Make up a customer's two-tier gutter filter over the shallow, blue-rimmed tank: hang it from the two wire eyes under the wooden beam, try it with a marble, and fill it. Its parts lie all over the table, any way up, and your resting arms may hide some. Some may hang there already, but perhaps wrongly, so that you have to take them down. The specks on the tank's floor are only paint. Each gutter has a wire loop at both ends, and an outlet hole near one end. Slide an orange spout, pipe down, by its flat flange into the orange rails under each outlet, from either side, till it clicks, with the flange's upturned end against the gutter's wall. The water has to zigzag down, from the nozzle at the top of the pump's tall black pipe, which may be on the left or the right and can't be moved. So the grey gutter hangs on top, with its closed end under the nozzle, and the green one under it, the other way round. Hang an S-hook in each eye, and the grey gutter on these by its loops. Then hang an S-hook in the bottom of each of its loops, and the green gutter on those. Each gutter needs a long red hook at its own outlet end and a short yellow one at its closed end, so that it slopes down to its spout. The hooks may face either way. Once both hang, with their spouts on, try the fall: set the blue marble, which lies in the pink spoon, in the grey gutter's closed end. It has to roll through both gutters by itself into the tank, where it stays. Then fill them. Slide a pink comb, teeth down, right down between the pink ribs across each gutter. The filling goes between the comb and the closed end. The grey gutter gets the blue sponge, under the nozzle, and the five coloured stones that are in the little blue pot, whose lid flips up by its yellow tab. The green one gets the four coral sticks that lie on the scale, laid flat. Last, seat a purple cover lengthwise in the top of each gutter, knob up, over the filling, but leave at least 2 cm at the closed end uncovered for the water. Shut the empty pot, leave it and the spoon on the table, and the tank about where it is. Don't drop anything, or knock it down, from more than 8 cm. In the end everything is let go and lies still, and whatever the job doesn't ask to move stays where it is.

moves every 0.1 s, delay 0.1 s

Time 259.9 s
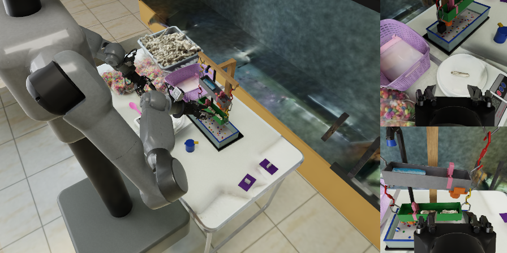C551 R524718448569557545556497417059e483663329 L458742491555582487474502403072e338637504

L501510494501512508500
L502507494500509505500
L501504497500504502500
hold
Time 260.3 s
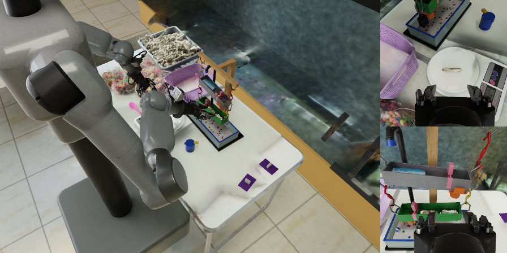C551 R524718448569557544556497417059e483663329 L457746489544587479459499409072e345639507

hold
L501500498
L501500498
L501500498
L501500498
L501500498
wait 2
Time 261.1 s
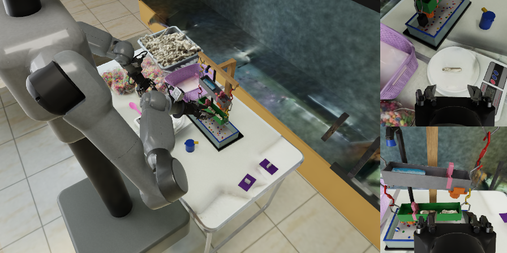C551 R524718448569557544556497417059e483663329 L458746489544588480459499409072e346640507

hold
L509504495
L517508490500501501500
L524512487
L526515489
L520518492
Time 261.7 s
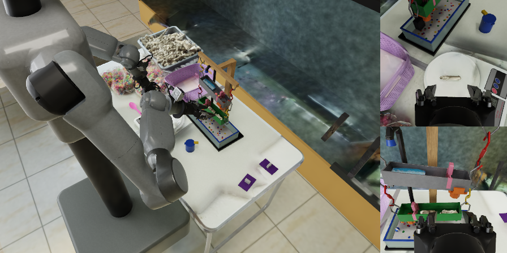C551 R524718448569557544556497417059e483663329 L465749484543588479458499409072e352646505

L514519496
L507516501
L505512500
L502506502500500500494
